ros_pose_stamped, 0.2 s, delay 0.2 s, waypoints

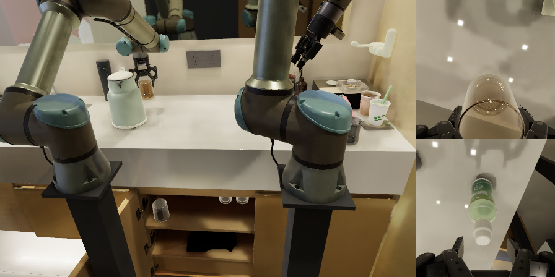R 487 -323 276, -9 49 -87, -98 -17 0, 62. L 809 386 81, 17 6 -98, -35 94 0, 72. Camera -611 -143 592, 86 13 -50, 12 -99 -6
right_pose: {position: {x: 0.4868, y: -0.3230, z: 0.2758}, orientation: {x: -0.740, y: 0.621, z: 0.198, w: 0.166}}
right_gripper: {position: 0.0621}
left_pose: {position: {x: 0.8093, y: 0.3862, z: 0.0810}, orientation: {x: -0.175, y: 0.981, z: 0.017, w: 0.088}}
left_gripper: {position: 0.0721}

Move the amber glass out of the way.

right_pose: {position: {x: 0.4870, y: -0.3230, z: 0.2760}, orientation: {x: -0.737, y: 0.623, z: 0.199, w: 0.170}}
right_gripper: {position: 0.0622}
left_pose: {position: {x: 0.8090, y: 0.3892, z: 0.0687}, orientation: {x: -0.175, y: 0.981, z: 0.017, w: 0.087}}
left_gripper: {position: 0.0322}
